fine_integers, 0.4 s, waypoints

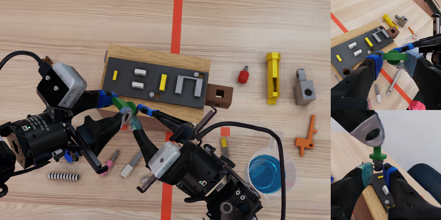R 264 53 241, 65 76 -1, 71 -61 35, 14. L 266 73 272, 50 -74 -45, -69 -65 31, 28. Camera 128 1 819, 24 1 -97, 6 -100 0
26443,5301,24080,-16570,-11497,-19235,1364,26601,7310,27167,21261,-6932,10784,2761

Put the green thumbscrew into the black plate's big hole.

26255,5089,24080,-16498,-11455,-19273,2430,26590,7510,26967,21376,-6762,10850,0
